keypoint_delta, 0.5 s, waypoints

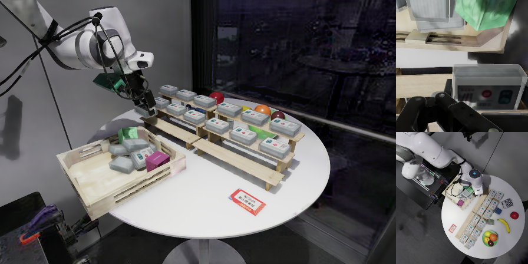R -198 328 752, 16 97 20, -72 -3 70, 76. Camera 453, -1 49 87, 100 1 0

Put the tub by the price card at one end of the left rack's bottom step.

R474526576476498522531503466
